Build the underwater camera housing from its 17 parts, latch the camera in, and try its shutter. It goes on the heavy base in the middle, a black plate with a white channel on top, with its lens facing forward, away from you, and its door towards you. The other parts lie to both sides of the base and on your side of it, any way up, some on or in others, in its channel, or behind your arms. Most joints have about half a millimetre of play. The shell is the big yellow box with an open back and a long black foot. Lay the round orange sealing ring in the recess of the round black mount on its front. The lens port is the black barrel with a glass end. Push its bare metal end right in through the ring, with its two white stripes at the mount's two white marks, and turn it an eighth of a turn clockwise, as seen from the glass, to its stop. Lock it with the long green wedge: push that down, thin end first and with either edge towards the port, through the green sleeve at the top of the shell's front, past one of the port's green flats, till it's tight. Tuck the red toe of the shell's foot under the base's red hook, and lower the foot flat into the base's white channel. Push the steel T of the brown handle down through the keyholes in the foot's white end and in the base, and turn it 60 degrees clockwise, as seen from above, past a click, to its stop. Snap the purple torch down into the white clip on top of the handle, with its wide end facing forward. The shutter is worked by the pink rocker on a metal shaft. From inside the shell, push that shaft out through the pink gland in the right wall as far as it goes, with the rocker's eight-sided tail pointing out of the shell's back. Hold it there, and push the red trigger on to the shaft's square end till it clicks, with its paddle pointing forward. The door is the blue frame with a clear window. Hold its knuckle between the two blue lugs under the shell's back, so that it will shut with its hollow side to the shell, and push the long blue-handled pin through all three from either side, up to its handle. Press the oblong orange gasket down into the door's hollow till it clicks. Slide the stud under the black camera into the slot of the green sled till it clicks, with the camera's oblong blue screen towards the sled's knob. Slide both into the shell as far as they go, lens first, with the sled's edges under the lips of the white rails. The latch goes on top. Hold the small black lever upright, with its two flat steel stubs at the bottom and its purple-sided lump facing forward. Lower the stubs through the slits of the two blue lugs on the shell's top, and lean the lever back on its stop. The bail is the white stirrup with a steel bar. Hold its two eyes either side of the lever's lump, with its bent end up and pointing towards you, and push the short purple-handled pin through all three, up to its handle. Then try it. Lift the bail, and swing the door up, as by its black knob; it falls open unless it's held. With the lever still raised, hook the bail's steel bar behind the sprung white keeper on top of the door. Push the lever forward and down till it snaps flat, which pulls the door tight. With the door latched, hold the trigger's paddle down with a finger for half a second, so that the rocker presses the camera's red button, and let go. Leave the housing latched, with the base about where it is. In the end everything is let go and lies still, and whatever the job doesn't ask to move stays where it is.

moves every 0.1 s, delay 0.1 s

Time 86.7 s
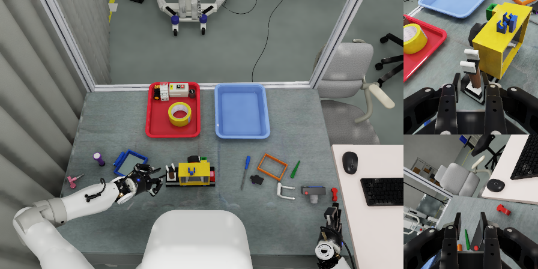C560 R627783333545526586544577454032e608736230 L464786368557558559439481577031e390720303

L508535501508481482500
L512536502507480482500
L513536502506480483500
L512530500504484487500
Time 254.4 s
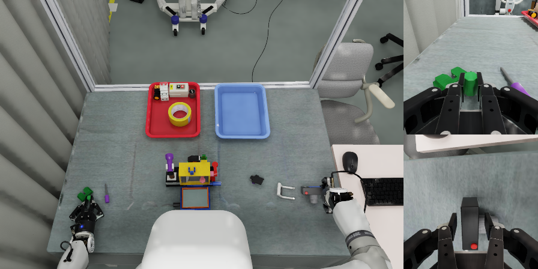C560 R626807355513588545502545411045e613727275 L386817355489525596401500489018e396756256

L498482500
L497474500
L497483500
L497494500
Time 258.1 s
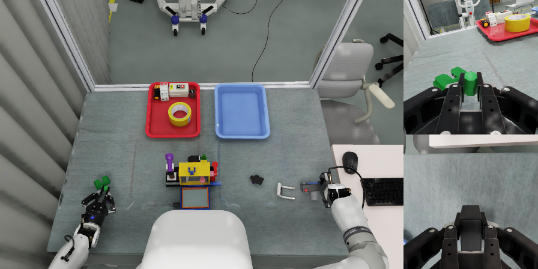C560 R623804362511585552515550415031e612726277 L410797359515526595404481520018e386747255

R464476508511473489490 L555470508501517512490
R462474508512473489490 L555471506502516512490
R462473507513473489490 L556471506504516512490
R461472505513474489490 L556473505505515512490
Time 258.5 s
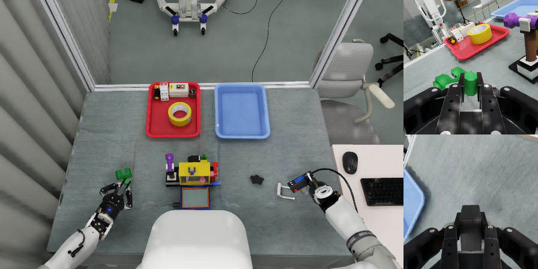C560 R607794366500573568555557439031e616722273 L433786361533529590417463542018e384745261

R460471505514474489490 L557473505506515512490
R458469505515475488490 L560474503507515511490
R459469504515476487490 L560474503509514512490
R457467504515475488490 L561476501510512512490
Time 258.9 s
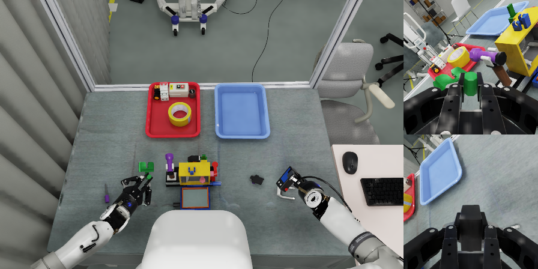C560 R589783368483560578582553477031e617718272 L456776362546529584437444554018e387746271

R457467503516476487490 L561476499510511512490
R456466501517477487490 L562476496510511513490
R455466500517477487490 L562476495511510514490
R455465500517477485490 L562476492512509514490
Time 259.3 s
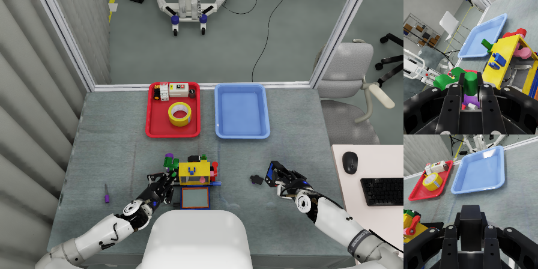C560 R571770368465547581592534520031e618715273 L480768361553528580459425553018e397750282

R454465499517478485490 L562476490512508514490
R452464497518479486490 L562477488512507514490
R451464496519479485490 L562477486513507515490
R452464495520480484490 L550480487511506512490
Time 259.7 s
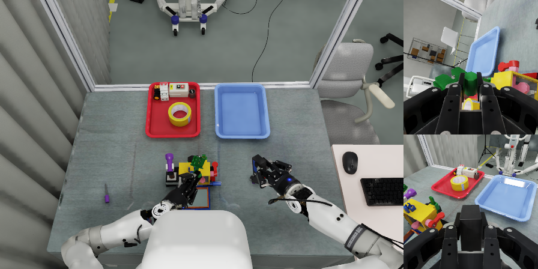C560 R552757367449537578584503554031e617714277 L503760357554527580484410541018e411753294

R452464495520481484490 L538484490508504508490
R451464494520483484490 L519493495504502504490
R451464493521483484490 L508496497
R461470494517487488490
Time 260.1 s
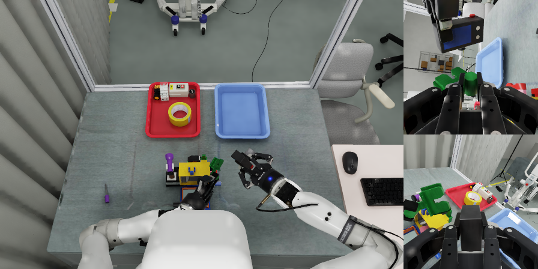C560 R532743365438531572563465569031e614713283 L515755353556524579495406533018e422753300

R471477495512491491490
R484488497506495495490
R494494499502498499490
R499498500
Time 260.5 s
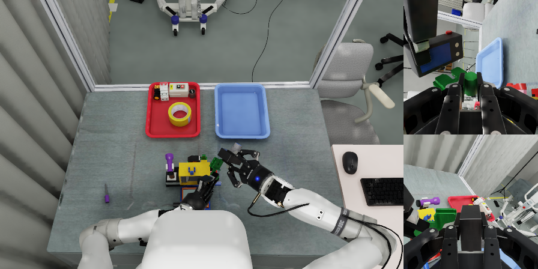C560 R523736363433528569551450570031e612713288 L515755353556524579495406533018e422753300

R499498501
R499498501
R499498500
R500498500
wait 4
R499501498
R497503496501499501490
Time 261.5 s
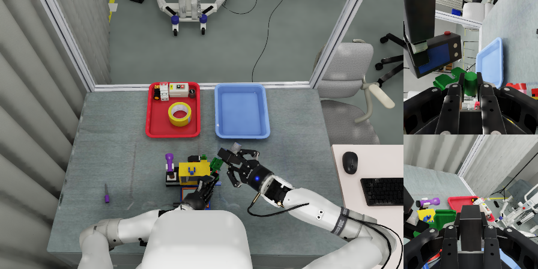C560 R522736363433528569550449570031e612712289 L515755353556524579495406533018e422753300

R497504495
R498504496
R497503496
R497504495
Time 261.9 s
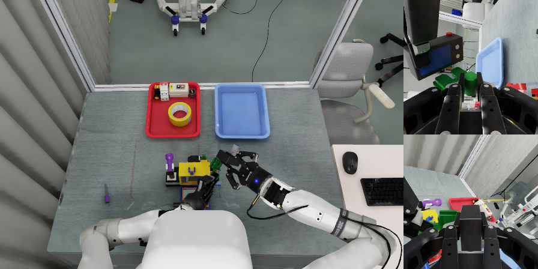C560 R521736362432527569550448570031e612713288 L515755353556524579495406533018e422753300

R496505495
R497504496
R497504497
R498503497
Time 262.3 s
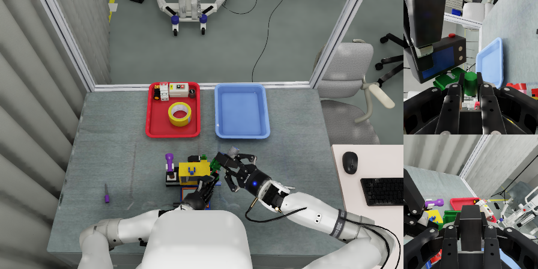C560 R520738360432527569550448570031e612714288 L515755353556524579495406533018e422753300

R498503497
R498503497
R498503497
R498503497
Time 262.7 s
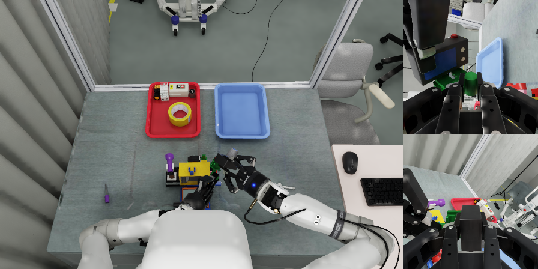C560 R520738359432527569550448570031e611715288 L515755353556524579495406533018e422753300

R497504496
R496505495499499500490
R497504496
R497504496
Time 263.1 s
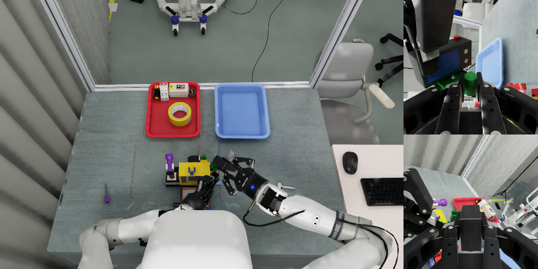C560 R519739358432527568550449570031e611715288 L516755353556524579495406533018e422753300

R496505494
R496505494
R497504495
R497504496
